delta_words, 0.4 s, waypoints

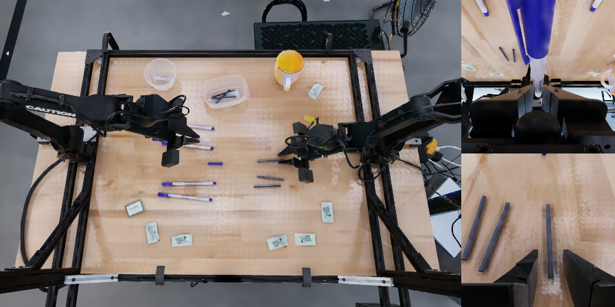R 153 949 292, -77 64 -4, -5 1 100, 20. L -102 819 308, 76 65 -1, 1 0 100, 8. Camera 972, -1 95 31, 100 1 0

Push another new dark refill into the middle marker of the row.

R down 16 away 1 tipaway 0 open 1 L close 8
